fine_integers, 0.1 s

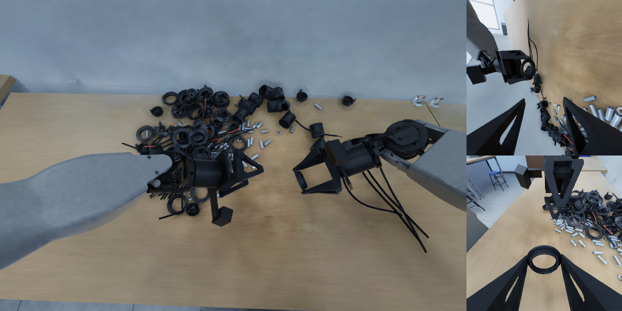R 415 -24 98, -27 82 -50, 96 29 -5, 55. L 413 97 108, 19 -86 -47, -14 46 -88, 66. Base. Head 0 62. Camera 247 121 573, 42 4 -91, 8 -100 -1
41527,-2390,9817,-13279,-17281,-7012,5497,41345,9681,10778,-3309,25972,-15551,6554,0,0,0,0,10894

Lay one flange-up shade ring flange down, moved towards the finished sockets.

41086,-2837,9142,-14044,-18441,-6294,4379,41239,11633,10390,-3076,27117,-13739,6563,0,0,-4,0,10902
